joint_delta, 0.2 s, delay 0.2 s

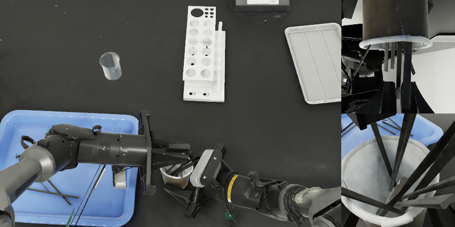R joints 31 119 -43 -44 -51 18, 311 22 44, 37 83 -41, 91 -41 -2, 54. L joints -15 107 -55 -88 59 -48, 319 14 136, 12 -91 -40, 99 12 3, 3. Camera 5 -3 862, 48 5 -87, 4 -100 -4

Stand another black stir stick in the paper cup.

R500500500500500500499 L503513508472529509498
